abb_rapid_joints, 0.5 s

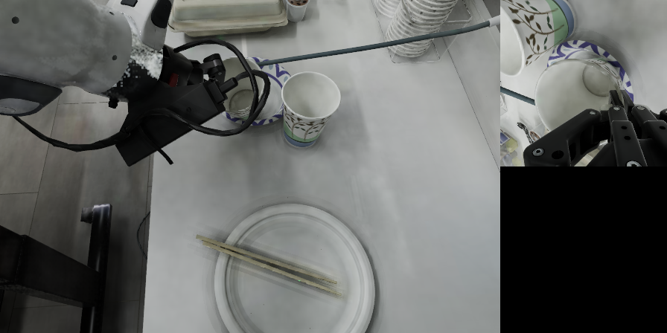R joints -36 32 44 -150 2 206 -107, 531 130 92, 50 32 -80, -83 -10 -56, 5. Camera 545 -219 539, 6 45 -89, 100 -9 2
MoveAbsJ [-36.2,31.8,43.8,-150.2,1.6,206.4,-107.5], vmax, fine, tool0;
g_MoveTo 5.3;

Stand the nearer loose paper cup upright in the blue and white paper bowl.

MoveAbsJ [-17.2,22.0,32.2,-145.5,14.6,193.2,-109.6], vmax, fine, tool0;
g_MoveTo 0.3;
